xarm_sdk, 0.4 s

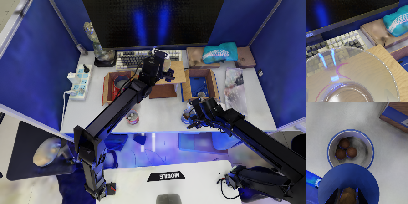R 281 -174 102, 37 17 -92, 41 -91 0, 17. L 512 -20 243, 78 -43 -45, -50 -87 -3, 78. Camera 36 48 833, 44 -2 -90, -7 -100 -2
right.set_servo_cartesian([280.5, -174.2, 101.5, -179.9, -23.7, 24.4])
right.set_gripper_position(163)
left.set_servo_cartesian([512.1, -19.7, 243.1, -175.9, -63.0, -33.4])
left.set_gripper_position(742)

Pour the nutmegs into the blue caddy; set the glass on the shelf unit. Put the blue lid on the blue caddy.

right.set_servo_cartesian([281.5, -174.2, 102.0, -180.1, -23.9, 24.4])
right.set_gripper_position(13)
left.set_servo_cartesian([516.2, -31.2, 228.7, -179.0, -65.2, -33.2])
left.set_gripper_position(608)
